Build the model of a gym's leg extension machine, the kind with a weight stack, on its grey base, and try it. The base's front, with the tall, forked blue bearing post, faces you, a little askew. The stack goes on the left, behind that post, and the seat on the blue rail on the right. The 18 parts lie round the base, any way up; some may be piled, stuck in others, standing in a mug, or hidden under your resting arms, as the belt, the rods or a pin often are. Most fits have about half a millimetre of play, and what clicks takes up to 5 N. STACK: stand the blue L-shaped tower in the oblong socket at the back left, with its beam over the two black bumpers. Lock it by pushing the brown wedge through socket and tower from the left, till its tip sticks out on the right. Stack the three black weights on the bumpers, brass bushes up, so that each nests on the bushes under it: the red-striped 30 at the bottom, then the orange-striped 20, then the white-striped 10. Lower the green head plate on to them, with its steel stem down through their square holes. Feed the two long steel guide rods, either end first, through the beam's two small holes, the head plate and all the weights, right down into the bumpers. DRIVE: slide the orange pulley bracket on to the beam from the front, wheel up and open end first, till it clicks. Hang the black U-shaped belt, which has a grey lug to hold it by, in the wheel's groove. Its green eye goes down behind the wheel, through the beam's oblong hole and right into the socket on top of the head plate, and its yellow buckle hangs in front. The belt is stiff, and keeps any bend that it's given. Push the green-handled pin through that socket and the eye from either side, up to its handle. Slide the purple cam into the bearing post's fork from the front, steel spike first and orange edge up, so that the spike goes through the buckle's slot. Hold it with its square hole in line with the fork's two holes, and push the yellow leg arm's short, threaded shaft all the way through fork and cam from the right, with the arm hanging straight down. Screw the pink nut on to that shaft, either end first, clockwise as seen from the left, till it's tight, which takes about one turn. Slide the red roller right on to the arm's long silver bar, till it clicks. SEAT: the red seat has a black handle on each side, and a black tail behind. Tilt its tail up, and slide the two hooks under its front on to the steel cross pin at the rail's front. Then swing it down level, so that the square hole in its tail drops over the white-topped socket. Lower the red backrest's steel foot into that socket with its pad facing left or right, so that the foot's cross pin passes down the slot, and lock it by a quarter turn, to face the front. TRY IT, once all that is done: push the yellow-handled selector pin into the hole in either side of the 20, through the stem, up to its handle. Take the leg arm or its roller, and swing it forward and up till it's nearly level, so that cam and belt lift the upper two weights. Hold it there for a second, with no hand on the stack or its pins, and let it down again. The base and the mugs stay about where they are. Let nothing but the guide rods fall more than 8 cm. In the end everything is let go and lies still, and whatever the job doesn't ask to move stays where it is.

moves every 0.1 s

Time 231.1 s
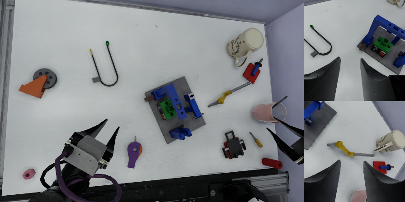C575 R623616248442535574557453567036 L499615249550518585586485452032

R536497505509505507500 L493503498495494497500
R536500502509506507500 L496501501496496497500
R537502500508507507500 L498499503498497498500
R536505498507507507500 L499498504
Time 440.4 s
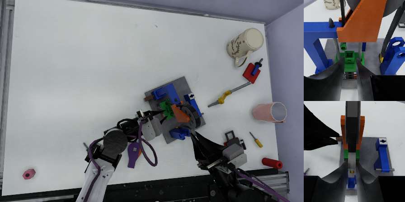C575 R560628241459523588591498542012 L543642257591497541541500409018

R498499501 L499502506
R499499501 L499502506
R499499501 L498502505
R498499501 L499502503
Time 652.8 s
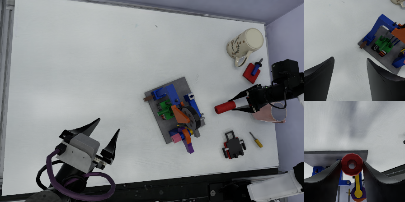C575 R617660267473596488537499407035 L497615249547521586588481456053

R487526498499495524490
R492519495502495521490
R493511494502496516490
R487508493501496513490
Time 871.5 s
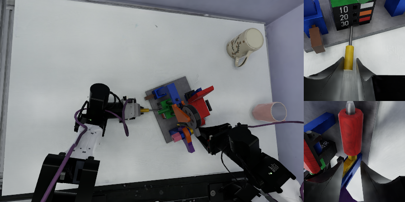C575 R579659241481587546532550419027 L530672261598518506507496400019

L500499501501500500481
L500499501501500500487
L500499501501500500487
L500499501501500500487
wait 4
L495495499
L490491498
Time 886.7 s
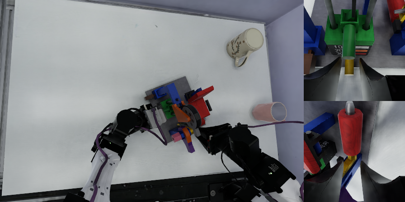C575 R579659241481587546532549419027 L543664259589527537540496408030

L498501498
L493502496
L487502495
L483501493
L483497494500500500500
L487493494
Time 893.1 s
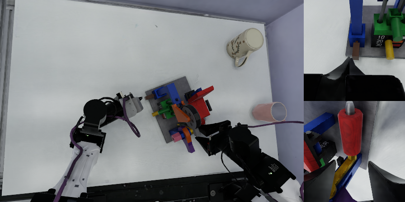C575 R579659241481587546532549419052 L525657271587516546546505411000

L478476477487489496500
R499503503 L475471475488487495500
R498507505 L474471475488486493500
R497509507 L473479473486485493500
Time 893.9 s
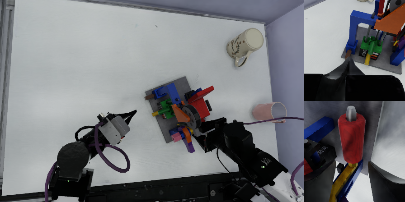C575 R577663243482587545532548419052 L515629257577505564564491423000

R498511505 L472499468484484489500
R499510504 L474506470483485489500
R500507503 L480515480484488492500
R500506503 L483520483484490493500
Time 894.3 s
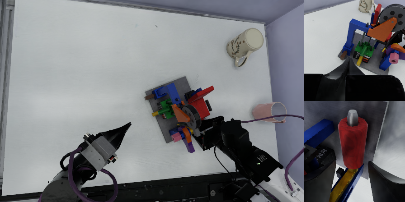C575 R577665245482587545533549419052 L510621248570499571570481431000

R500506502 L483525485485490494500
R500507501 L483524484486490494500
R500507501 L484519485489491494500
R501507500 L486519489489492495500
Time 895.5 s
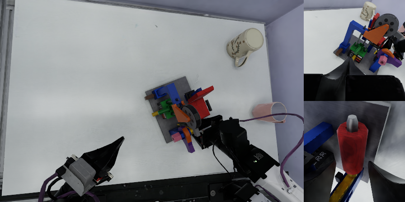C575 R577667245481587546533549420052 L505618240561494579573468440000

L493527501491497501500
L494526501491497501500
L494525500492497501500
L495522500493498501500
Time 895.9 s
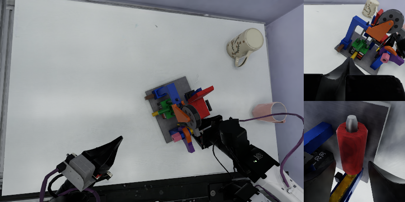C575 R577667245481587546534549420052 L504622240560498580575465443000

L496514500496498500500
L498504500
hold
L501497500
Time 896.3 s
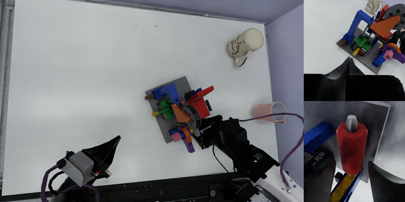C575 R577667245481587546534549420052 L503625240558501581576463446000

L501497500
L501498500
L501498500
L501498500
L501498500
L501498500
L501498500
L501498500
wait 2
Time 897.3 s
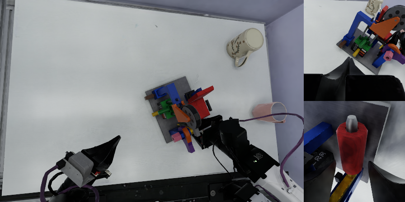C575 R577667245481587546534549420052 L503625240558500581576463446000

hold
hold
R501502498499500500488
R502504495497500499488
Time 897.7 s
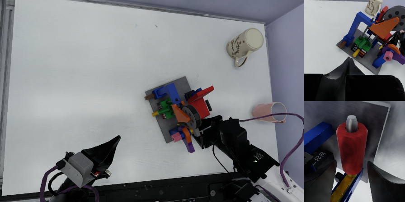C575 R577667245481587545534549420045 L503624240558499581576464446000

R502504495498500499491
R502505493496500499500
R503507491495500498500
R502506492496500498500
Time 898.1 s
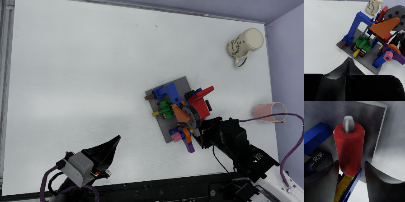C575 R577668245481587545534548419040 L503625240558499581576463446000

R503507491495500498500
R504508488494500497500
R504508488494500497500
R504508488494500497500
R504508490494501498500
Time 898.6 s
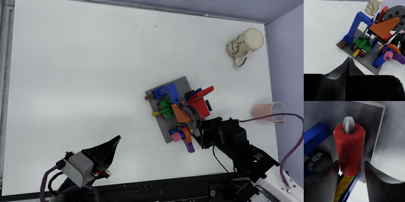C575 R577668244482588544534548419040 L503625240558499581576463446000

R504507490494501498500
R504507490494501498500
R503507489494500498500
R503507491495500498500
R503505493496500498500
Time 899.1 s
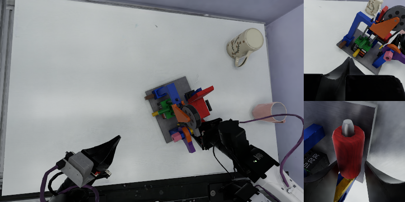C575 R578669243483589542534545417040 L503625240558499581576463446000

R502504496
R501503497
R501503497
R501503497
R501503497
R501503497
R501502497
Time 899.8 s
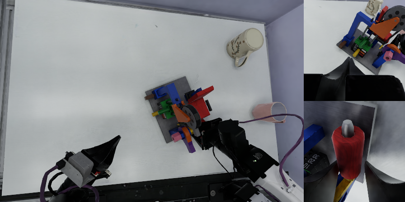C575 R578669243483589542533545417040 L503625240558499581576463446000

R501502497
R501502497
R501502497
R501502497
R501502498
R501502498499500499494
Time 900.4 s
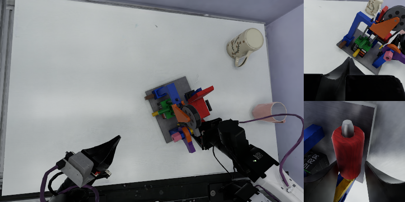C575 R578669243483590541534545417040 L503625240558500581576463446000

R501502498499500499494
R501502498499500499489
R502503497499499499489
R502503496499499499489
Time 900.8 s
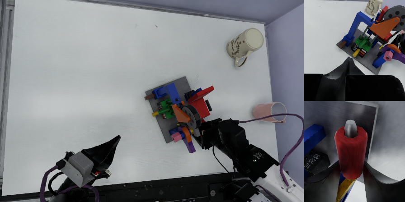C575 R578669243483589542533545417034 L503625240558500581576463446000

R502503496499499499489
R502503496499499499494
R502503496499499499494
R502503496499499499494
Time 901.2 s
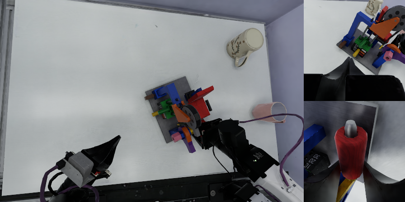C575 R578669243483589542533545417034 L503625240558500581576463446000

R502503497499499499504
R501503497
R501503497
R502503497
R502503497
R501503497
R501503497
R501503497
R501503497
R502503497
R502503497
R501503497
R500500491497498500500
R500498485495497500500
R502495480493497499500
R504494476492497498500
R503495480493498498500
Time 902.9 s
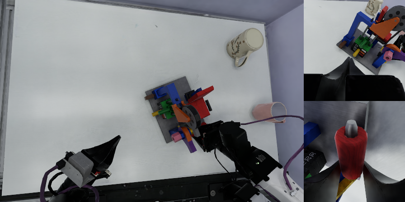C575 R579668240484591539535542416034 L503625240558500581576463446000

R503492480492498498500
R504489478490498498500
R505486476489498498500
R505485476490499498500
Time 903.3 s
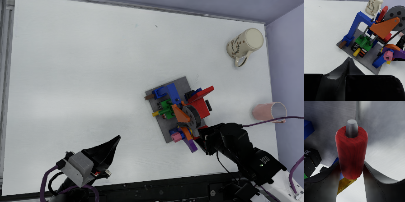C575 R580666237487593534536536414034 L503625240558500581576463446000

R503487482492499499500
R501490486494499500500
R500492489496499501500
R499493491496499501500
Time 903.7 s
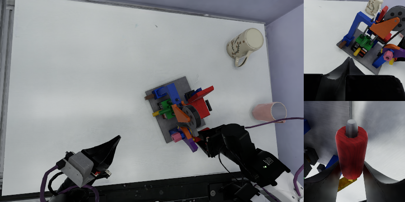C575 R581665235488594531536534413034 L503625240558500581576463446000

R499493491497499501500
R499493491497499501500
R499493491497499501500
R499493491497499501500
R499493491497499501500
R499493491497499501500
R499493491497499501500
R499493491497499501500
R499493491497499501500
R501488488495499501500
R504483485493499500500
R505477482490499499500
R505473481490500499500
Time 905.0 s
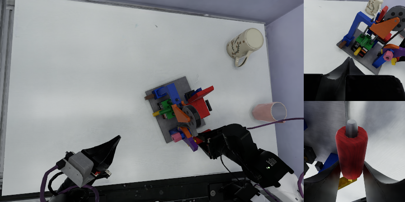C575 R582663233490596527537529412034 L503625240558500581576463446000

R505470483490500499500
R504469485490500500500
R503469487491500500500
R501470490492500500500
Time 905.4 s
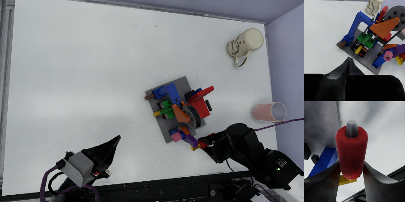C575 R583658229493598519538520410034 L503625240558500581576463446000

R500476494495500501500
R499481496497501502500
R498484497499501503500
R498484497499501504500
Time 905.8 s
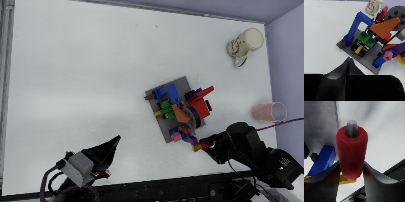C575 R584656229495599516538517409034 L503625240558500581576463446000

R498484497499501503500
R498484497499501503500
R498484498499501503500
R498484498499501503500
R498484498499500503500
R498485498499501503500
R498485498499500504500
R498485498499500504500
R498485498499500504500
R498481497498500503500
R497478497497500503500
R497477498497500502500
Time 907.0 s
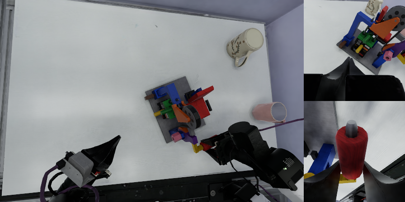C575 R584654228495599514538515409034 L503625240558500581576463446000

R497477499497500502500
R497481499498500503500
R496483500499500503500
R496485500500500504500
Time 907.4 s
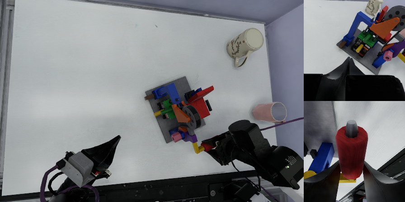C575 R584652228497599511538511408034 L503625240558500581576463446000

R496485500501500504500
R496485500501500504500
R496485500501500504500
R496485501501500504500
R496485501501500504500
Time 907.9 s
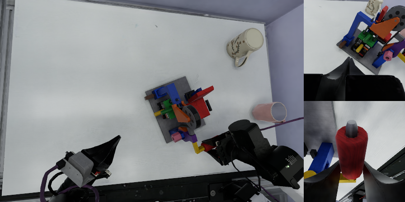C575 R584652228497599511538511408034 L503625240558500581576463446000

R496486500501500504500
R496486501501500504500
R496487501501500504500
R496487501501500504500
R496487501501500504500
R496487501501500504500
R496487501501500504500
R496487501501500504500
R496487501501500504500
R496487501501500504500
R496487501501500504500
R496487501501500504500
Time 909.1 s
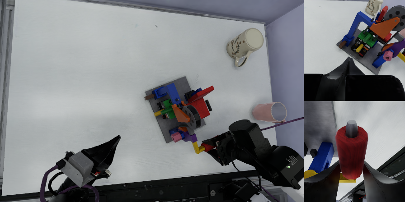C575 R584652228497599511538511408034 L503625240558500581576463446000

R496487501501500504500
R496487501501500504500
R496487501501500504500
R496487501501500504500
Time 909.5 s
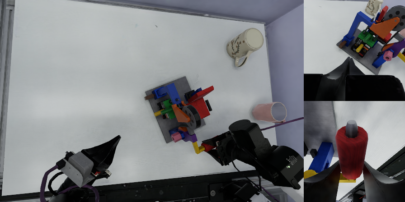C575 R584652228497599510538511408034 L503625240558500581576463446000

R496487501501500504500
R496487501501500504500
R496487501501500504500
R496487501501500504500
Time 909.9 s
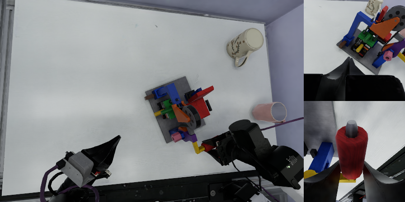C575 R584652228497599510538511408034 L503625240558500581576463446000

R496487501501500504500
R496495501503500504500
R497502501505500504500
R496510503508500505500
R495518505510500506500
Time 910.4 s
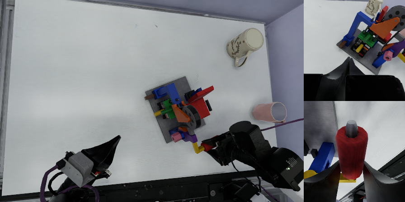C575 R584653228495599514538515409034 L503625240558500581576463446000

R494522508511500506500
R493525511510499506500
R491524514510499505500
R491523516511499505500
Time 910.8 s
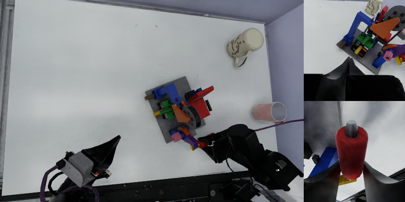C575 R583660230490597523537525411034 L503625240558500581576463446000

R492517513509499504500
R492515514508500504500
R493513514508500504500
R492513515508500504500
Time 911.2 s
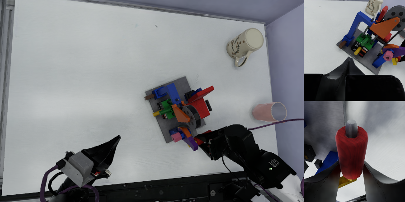C575 R582663233488595528537531412034 L503625240558500581576463446000

R492512515507500503500
R493511515506500503500
R493510516507500503500
R493510516507500504500
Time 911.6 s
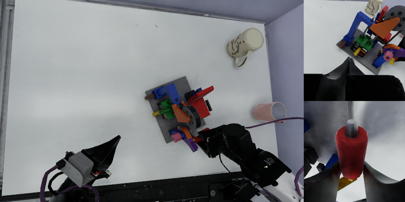C575 R581665235487594531536534413034 L503625240558500581576463446000

R493509516507500504500
R493508515506500503500
R494506513506500503500
R495505511505500503500
